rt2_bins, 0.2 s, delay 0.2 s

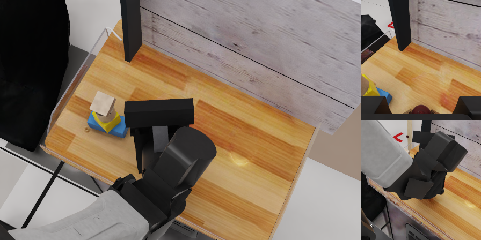R 273 12 20, 73 42 -54, 49 -87 -1, 28. Camera 56 -129 791, 31 16 -94, 44 -90 0

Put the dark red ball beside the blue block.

0 128 128 128 128 127 128 217
